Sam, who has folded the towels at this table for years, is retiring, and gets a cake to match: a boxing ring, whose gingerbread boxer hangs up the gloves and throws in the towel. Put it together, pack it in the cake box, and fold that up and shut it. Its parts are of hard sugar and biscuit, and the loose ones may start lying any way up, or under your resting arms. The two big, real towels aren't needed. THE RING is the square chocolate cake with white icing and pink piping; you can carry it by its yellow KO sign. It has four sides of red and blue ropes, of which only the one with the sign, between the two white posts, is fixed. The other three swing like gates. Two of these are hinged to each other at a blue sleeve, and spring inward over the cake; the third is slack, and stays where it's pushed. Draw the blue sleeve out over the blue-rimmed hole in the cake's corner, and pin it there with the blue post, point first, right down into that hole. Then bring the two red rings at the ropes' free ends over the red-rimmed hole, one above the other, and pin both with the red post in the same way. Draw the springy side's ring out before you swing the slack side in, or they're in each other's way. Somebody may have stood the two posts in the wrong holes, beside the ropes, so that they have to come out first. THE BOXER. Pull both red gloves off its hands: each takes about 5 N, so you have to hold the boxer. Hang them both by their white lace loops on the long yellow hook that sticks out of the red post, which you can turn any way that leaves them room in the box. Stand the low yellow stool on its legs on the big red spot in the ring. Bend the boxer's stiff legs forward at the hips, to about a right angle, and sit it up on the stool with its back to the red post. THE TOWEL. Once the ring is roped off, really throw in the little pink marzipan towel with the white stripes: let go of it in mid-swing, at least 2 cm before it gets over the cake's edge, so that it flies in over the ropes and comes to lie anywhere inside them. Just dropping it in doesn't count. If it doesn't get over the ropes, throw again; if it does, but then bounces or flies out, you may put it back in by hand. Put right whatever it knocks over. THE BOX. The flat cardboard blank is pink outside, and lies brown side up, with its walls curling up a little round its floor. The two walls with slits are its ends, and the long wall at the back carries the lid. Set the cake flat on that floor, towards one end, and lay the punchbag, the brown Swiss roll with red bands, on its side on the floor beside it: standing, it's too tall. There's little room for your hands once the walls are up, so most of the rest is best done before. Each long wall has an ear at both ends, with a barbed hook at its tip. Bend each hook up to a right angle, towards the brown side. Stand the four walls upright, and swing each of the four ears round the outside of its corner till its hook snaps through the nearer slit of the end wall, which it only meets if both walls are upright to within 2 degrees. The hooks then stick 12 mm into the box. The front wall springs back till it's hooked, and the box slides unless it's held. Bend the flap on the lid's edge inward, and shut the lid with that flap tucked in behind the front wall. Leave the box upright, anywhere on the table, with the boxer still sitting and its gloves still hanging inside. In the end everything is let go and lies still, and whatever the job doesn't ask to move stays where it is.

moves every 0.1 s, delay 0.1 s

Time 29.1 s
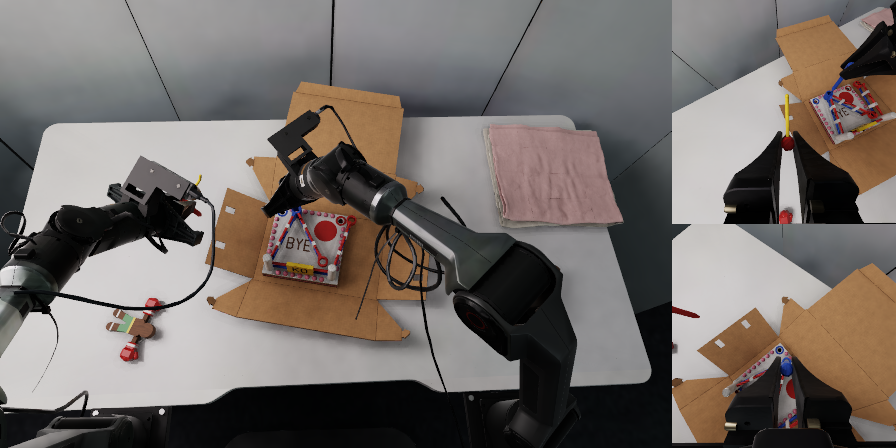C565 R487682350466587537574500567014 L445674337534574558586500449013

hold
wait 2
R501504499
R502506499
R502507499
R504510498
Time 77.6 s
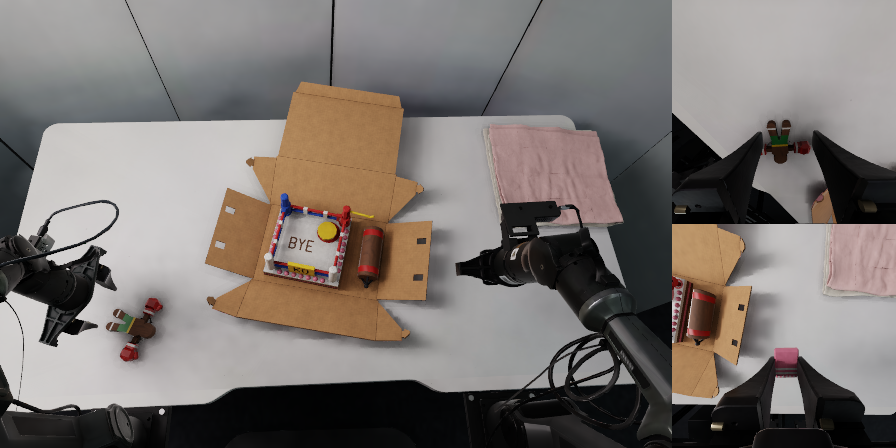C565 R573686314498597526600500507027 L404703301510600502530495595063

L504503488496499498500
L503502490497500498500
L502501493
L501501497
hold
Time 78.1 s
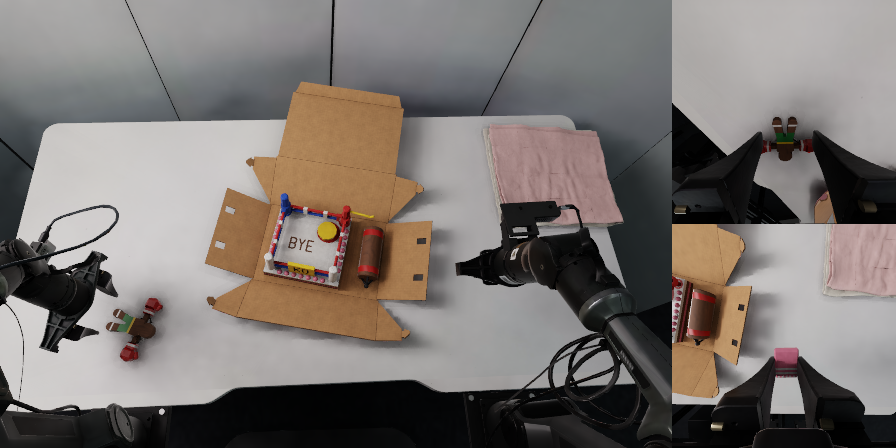C565 R573686314498597526600500507027 L405703298512599499529498596063

hold
hold
R458490508505482501500
R415481515510465502500
R357465527517451507500
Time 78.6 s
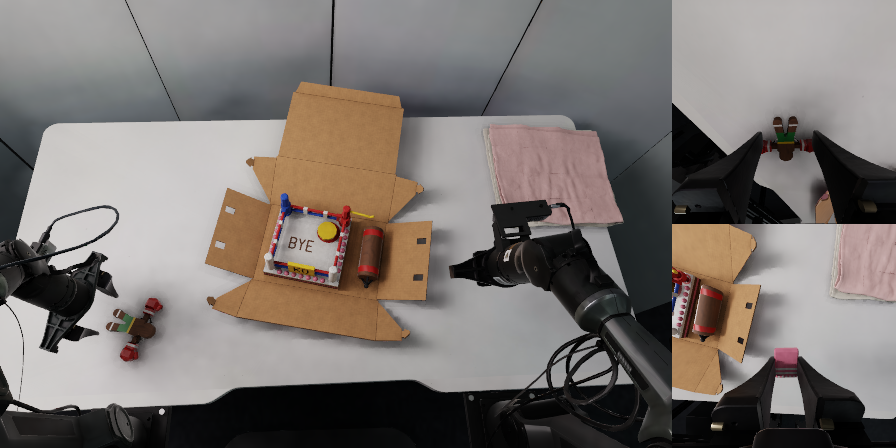C565 R562684314494596528597500524027 L405703298512599499530498595063

R319455538521446511500
R310452539527455518540
R317454535530465525540
R382470522520481520540
R442483514511492512540
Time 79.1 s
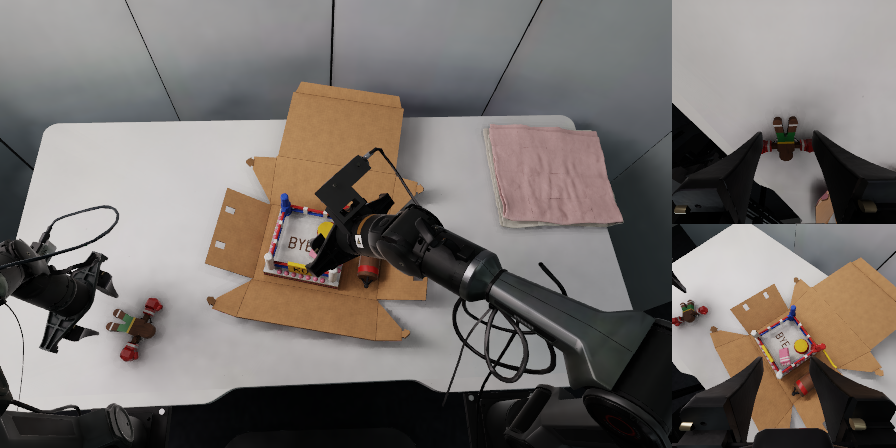C565 R493669325452578541565500576073 L405703298512599499530498595063

R483493508504498505527
R494496506502500502510
R494496506
R495497506
R496497505
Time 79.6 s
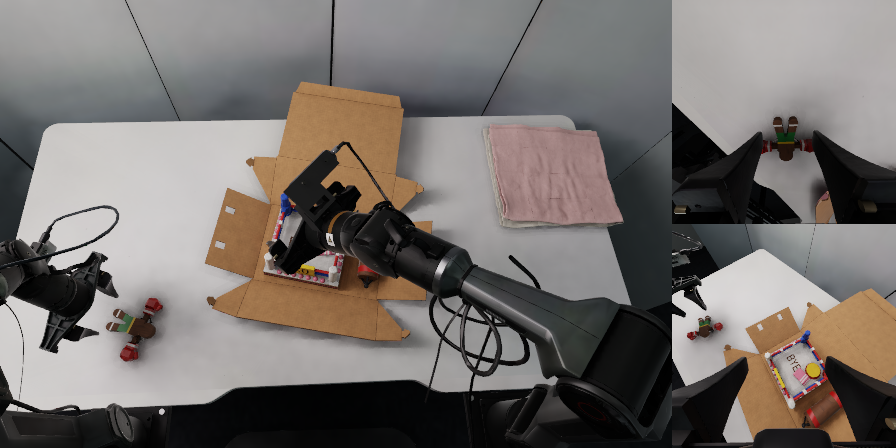C565 R489667327450575542564500577099 L405703298512599498530498595063

R497498503
R499498502
hold
hold
hold
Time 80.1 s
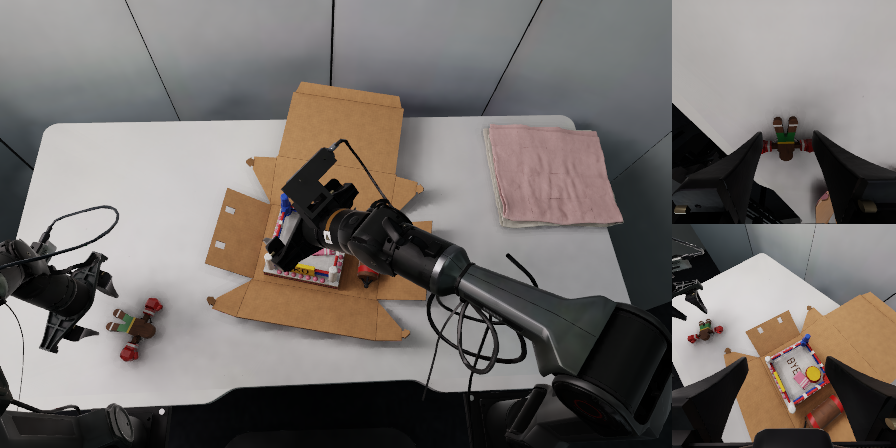C565 R488667327449574543564500577099 L405703298512599498530498595063

hold
L502509499
L503516498
L503517498
L502515502
L502513503
L502512503
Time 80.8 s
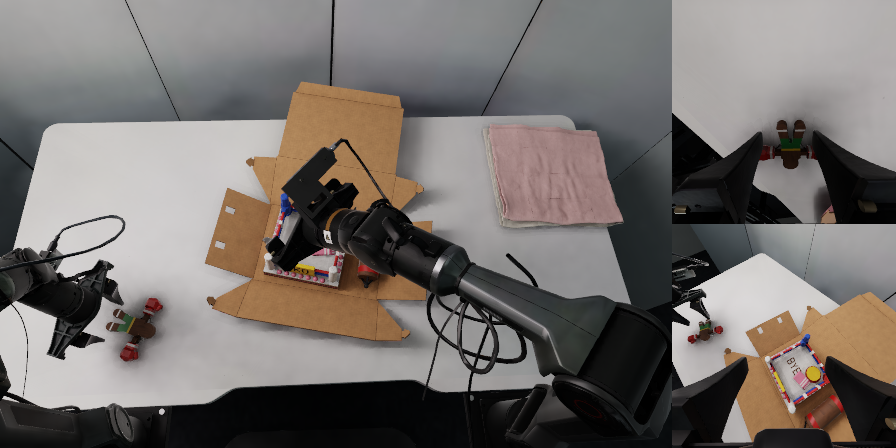C565 R489667327449574543564500577099 L406710296512599497529499596063

L502510503
L502508503
L502507503
L502508503
L502508503
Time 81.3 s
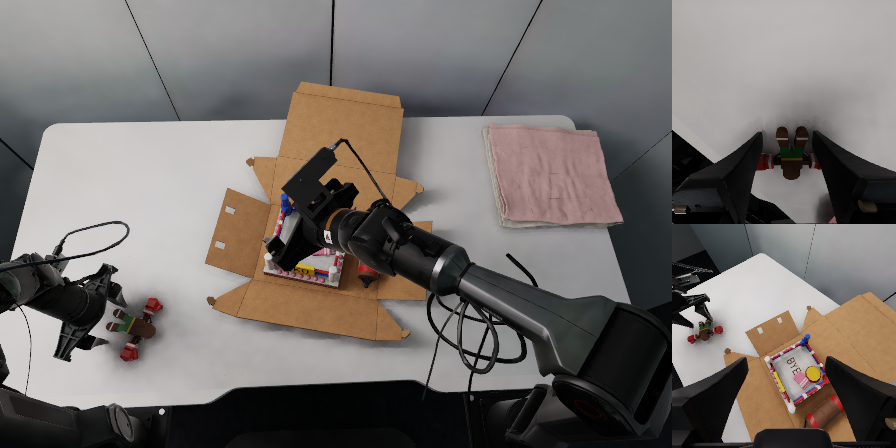C565 R489667327449574543564500577099 L406713295512599497529499596063

L502506504
L502503504
L502501503
L501500503
L501500503
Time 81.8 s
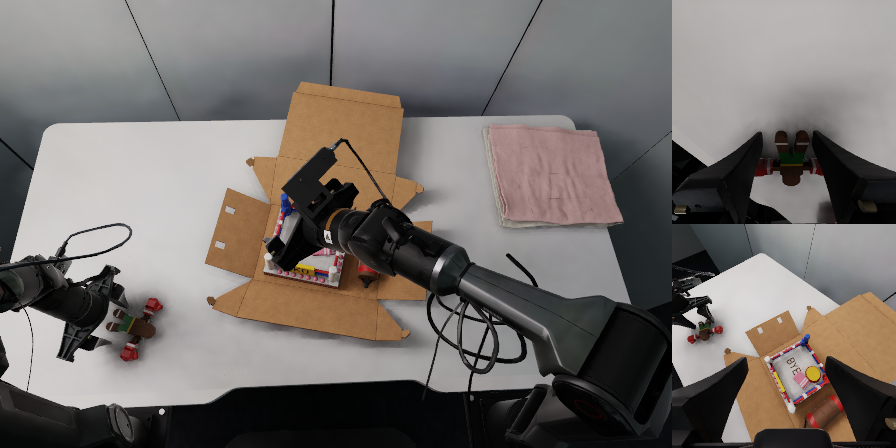C565 R489667327449574543564500577099 L406715296512599497529499596063

L501500502
hold
hold
hold
hold
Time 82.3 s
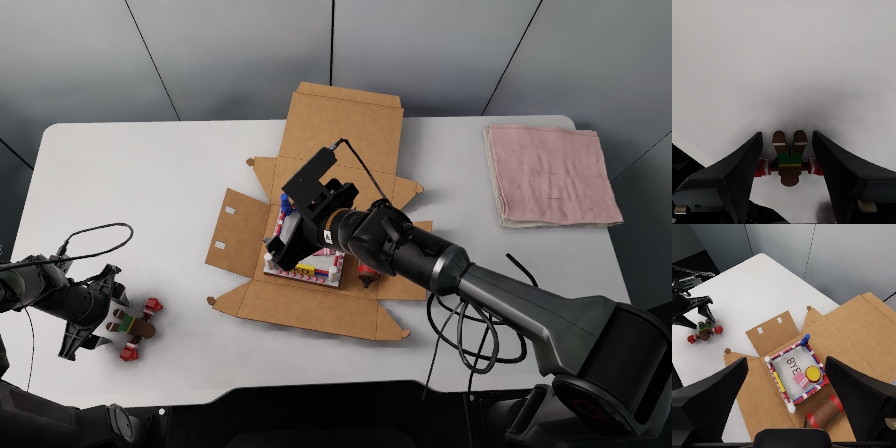C565 R489667327449574543564500577099 L407715296512599498530498596063

R503495497509494499500 L500500501
R506490495519488499500 L500501502
R508486492526483498500 L499501502500500500464
R508483490529481498500 L499501502500500500464
R508479482535475498500 L499500502500500500479
R507476475539469498500 L499500502500500500487
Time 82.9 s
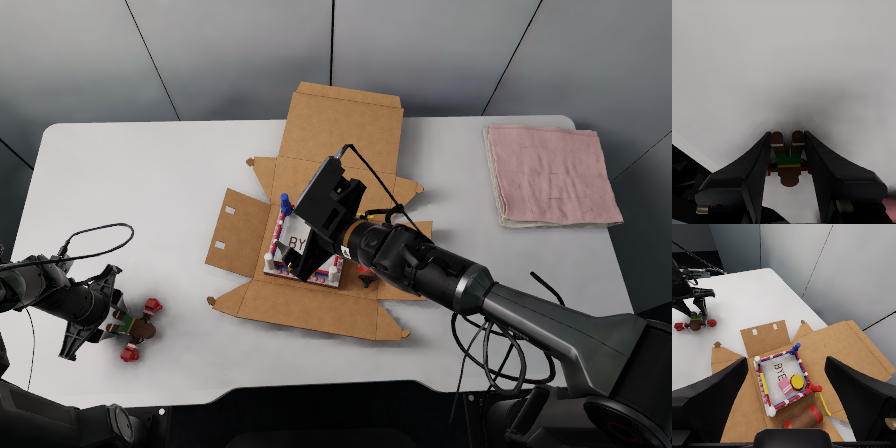C565 R493662326440560553547473584099 L407715296512599498530499595041

R506477464541463499487 L499500502500500500487
R506479457540461500487 L499500502500500500487
R507485446536457500473 L500486502501501501490
R507490439533455500479 L501473502
R510498430527452499471 L508467505509510507490
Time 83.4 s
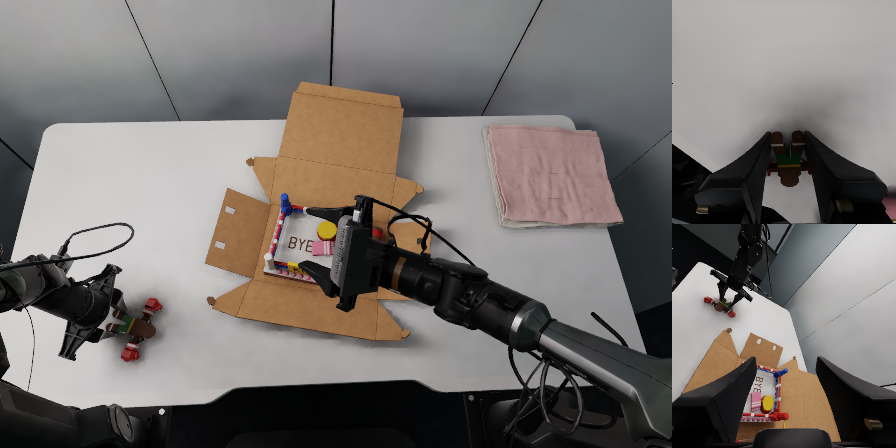C565 R496654310413533537503429570067 L407713297512599499530498595041

R512504424523450499480 L515467507515517513490
R510505445514466499490 L523470508524524516490
R506504467506481499500 L527471509529527517490
R503502487501494500500 L531469512535528515490
R502501494 L533466515537528512490
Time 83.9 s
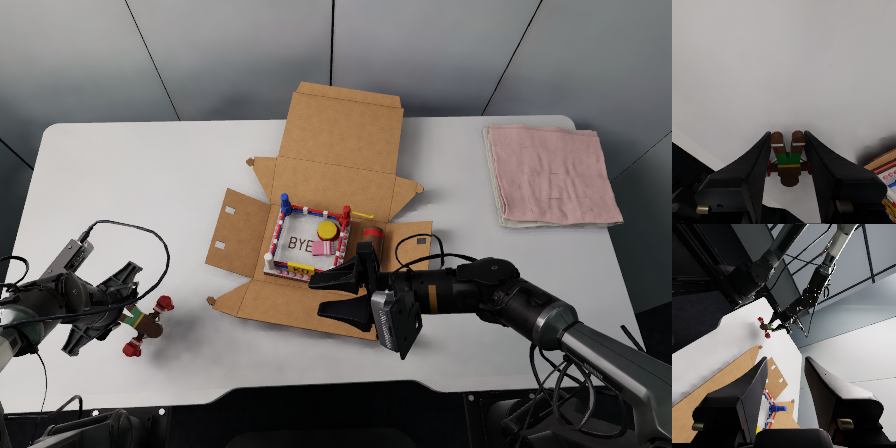C565 R499654292404529502476416549047 L417700299496596528562480576041

R501501496 L537463520537527507490
R501501497 L540461524536527504490
R501501497 L560449531540532499490
L578437536543537495490
L578437526538535491490
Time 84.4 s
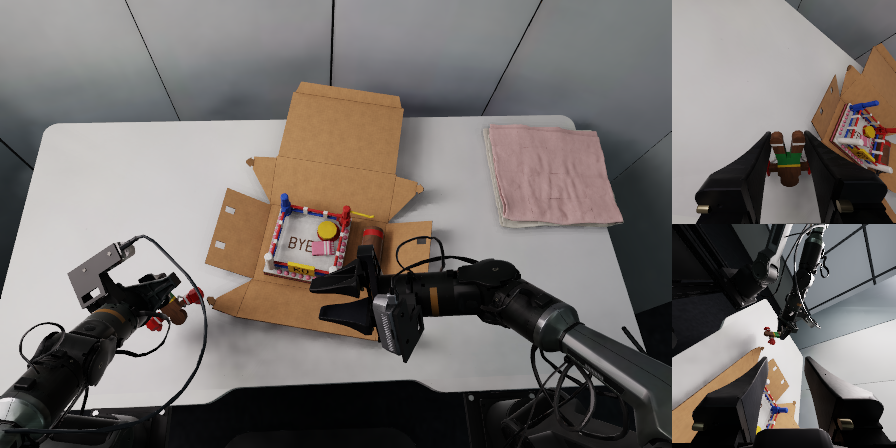C565 R500655291404529502476417550047 L438684309514570570586456526041

L569442514532530490490
L560449500525526489490
L556452493522525488490
L554452485520525487490
L553452479519525486490
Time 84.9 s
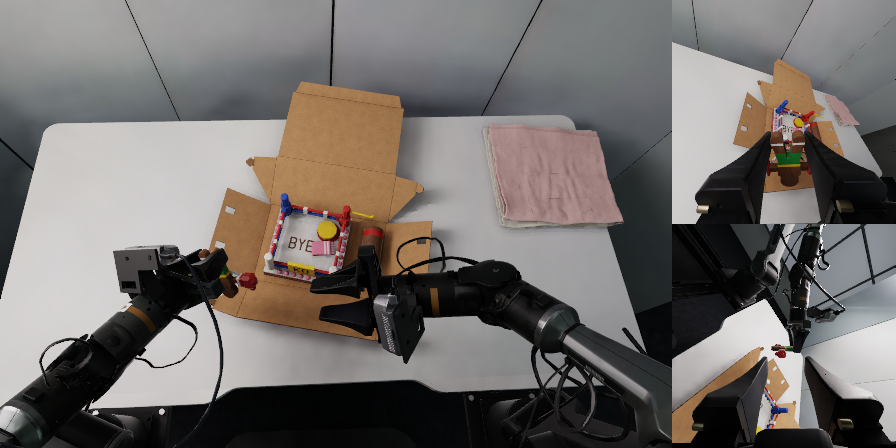C565 R500654291404528502476417550047 L463666312550539577580446475041

L550452472518526485490
L547451467517526484490
L543451461516526483490
L539452456515527483490
L539452456513528483490
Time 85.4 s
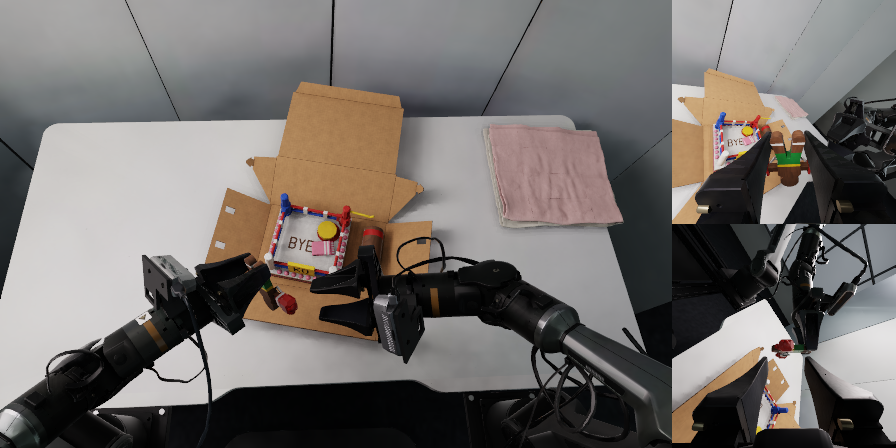C565 R500654291404528502476417550047 L482650300580512559554442439041

L540453456511530484490
L528465470507522489490
L515477484504512493490
L505489493502505497490
L502493497501502498490
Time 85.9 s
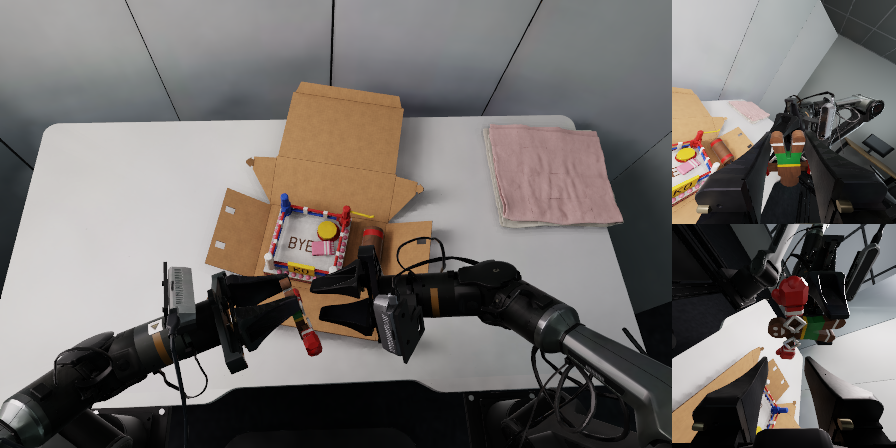C565 R500654291404528502476417550047 L491639289593497538529444423041

L502493498
L501492499
L501493499
L501495499
L500498500
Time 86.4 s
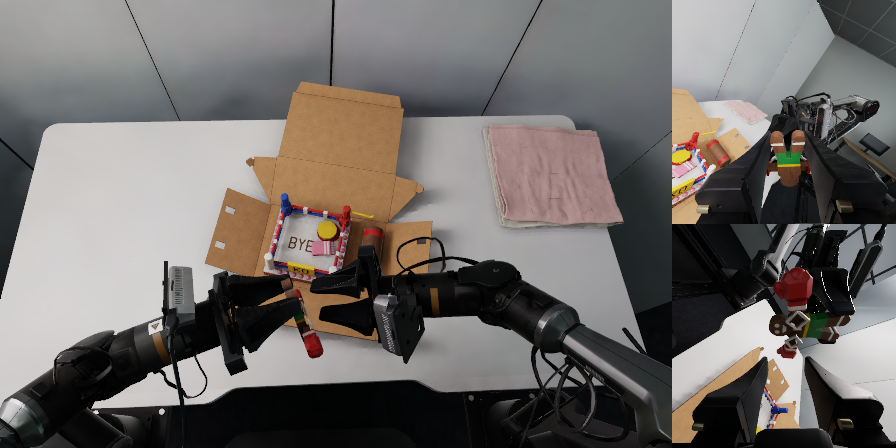C565 R500654291404528502476417550047 L492638289593495536527444422041

hold
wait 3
R492501501498499497500
R486501501495498494500
R483501502494498493500
R488503504496499494500
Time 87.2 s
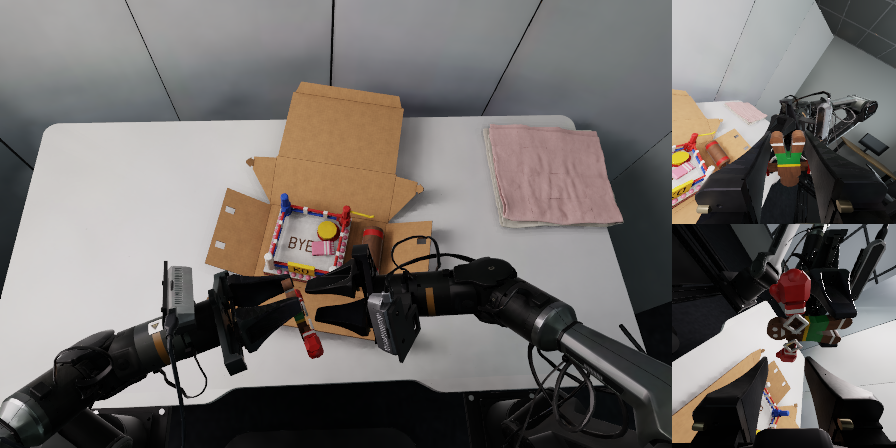C565 R497654291405531499473419553047 L492637289593495536527444422041

R490506504498500496500
R490506504499500497500
R489506504
R489504505
R489504505
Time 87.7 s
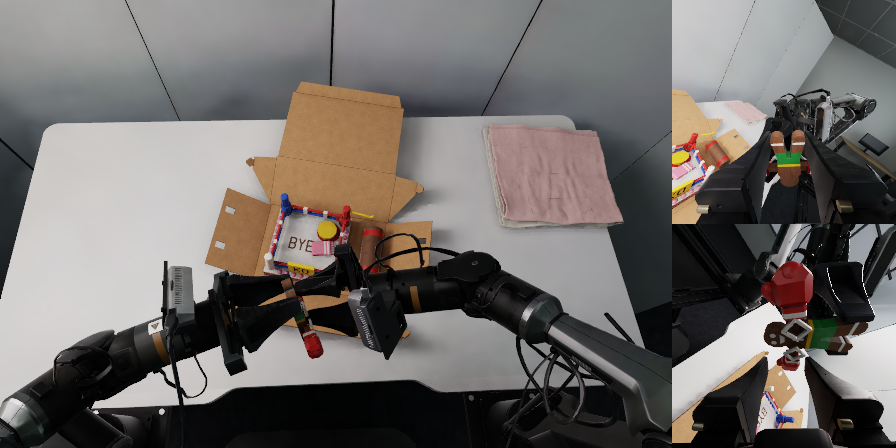C565 R494655290406535497469422554047 L492637289593495536527444422041

R489503505
R491502505
R494501506
R496501505
R496501505
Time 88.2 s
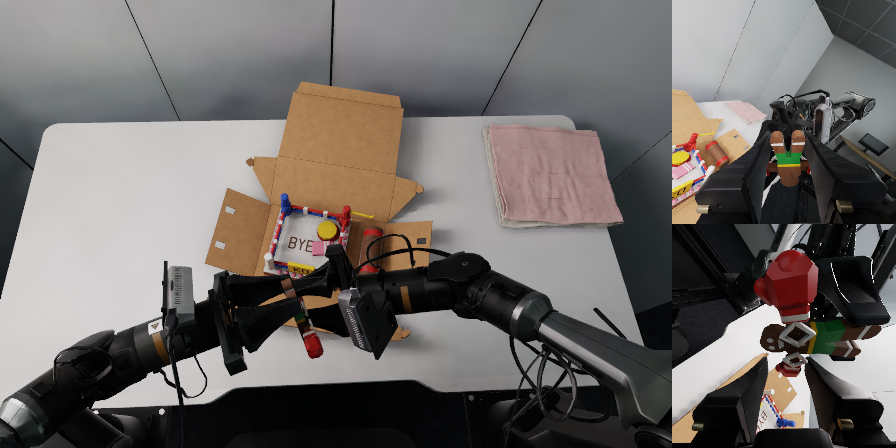C565 R492656290406535497470422554047 L492637289593495536527444422041

R497501505
R497501505
R498501504
R498501502
hold
